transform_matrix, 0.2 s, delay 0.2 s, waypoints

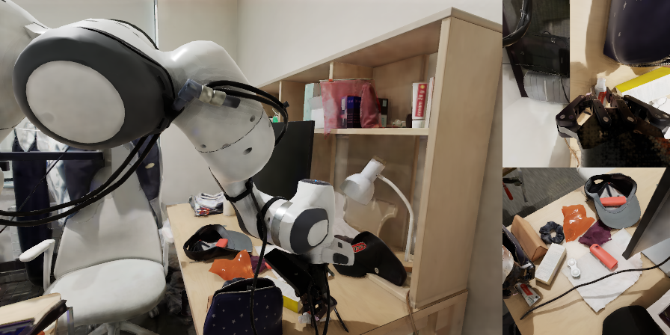R 656 -117 20, 6 2 -100, 9 100 2, 28. Camera 226 -487 469, 55 83 -14, 84 -55 2
matrix: -0.994 0.090 0.057 0.656 0.091 0.996 0.018 -0.117 -0.055 0.024 -0.998 0.020; gripper: 0.028

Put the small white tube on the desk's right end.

matrix: -0.994 0.075 0.079 0.665 0.075 0.997 -0.002 -0.119 -0.079 0.004 -0.997 0.015; gripper: 0.000
